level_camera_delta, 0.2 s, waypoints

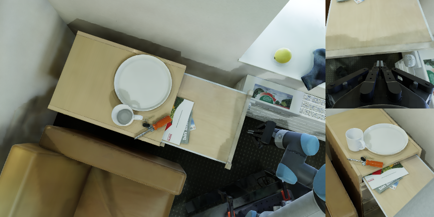R 396 1303 41, -48 86 18, 40 3 92, 1. Camera 1310, -1 99 12, 100 1 0

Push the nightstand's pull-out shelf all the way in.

R492521504503489502499
